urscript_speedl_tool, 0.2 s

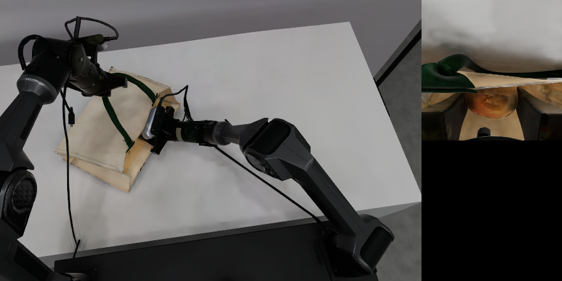R -196 834 404, -85 45 28, -27 8 -96, 52. L -259 650 416, 0 96 29, -100 0 0, 12. Camera 880, 0 92 40, 100 0 0

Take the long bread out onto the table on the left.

speedl(in_tool([0.017, 0.011, -0.091, 0.01, 0.05, 0.12]), a=5) # right
rq_move(148) # right
speedl(in_tool([0.000, 0.000, 0.000, 0.00, 0.00, -0.02]), a=5) # left
rq_move(255) # left
